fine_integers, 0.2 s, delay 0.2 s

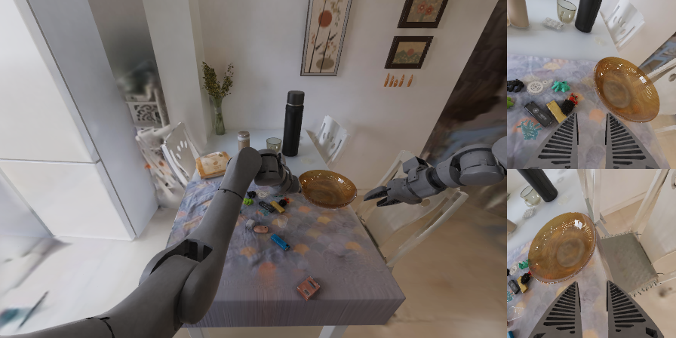R 638 -436 141, 54 21 -82, -16 -93 -34, 49. L 691 -134 141, 58 -37 -72, -16 -92 34, 50. Base. Head 0 33. Camera 48 26 664, 84 -1 -54, 0 -100 0
63757,-43633,14112,-27188,3617,-7651,4941,69084,-13423,14096,26025,-603,8950,4964,0,0,0,-1,5743

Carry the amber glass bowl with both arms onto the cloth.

63759,-43628,14128,-27180,3620,-7655,4954,69093,-13412,14110,26030,-613,8959,5019,1917,-465,28,0,5743
